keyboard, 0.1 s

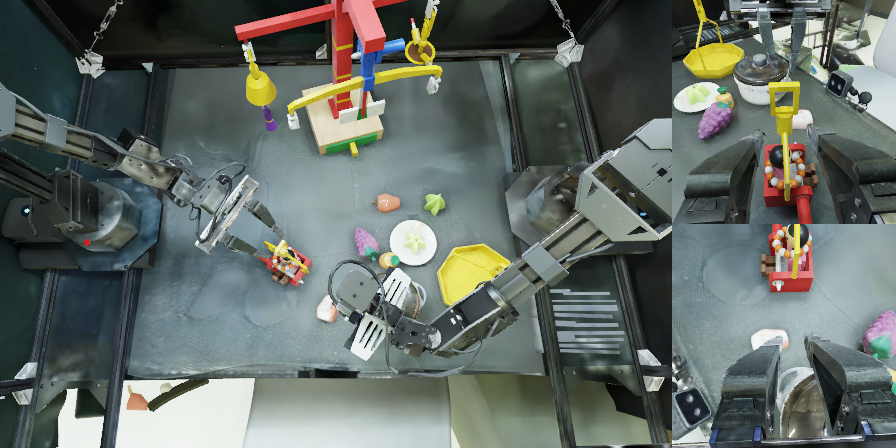R 12 719 82, -61 71 37, 52 0 85, 17. L -120 692 173, 82 26 -51, -53 -2 -85, 36. Camera 828, 0 96 29, 100 0 0

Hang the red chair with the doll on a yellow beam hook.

R> x1 L> d3 f1 s1
